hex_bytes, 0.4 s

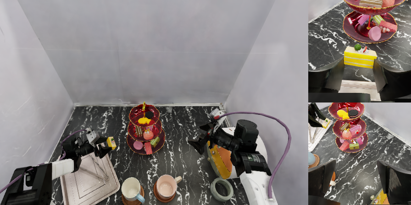R 181 562 367, -72 24 66, 68 0 74, 93. L -249 757 428, 82 17 54, 55 0 -83, 57. Camera 857, 0 71 70, 100 0 0

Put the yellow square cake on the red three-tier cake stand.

80080080080080080002080B75E9D97C07F97E7D54
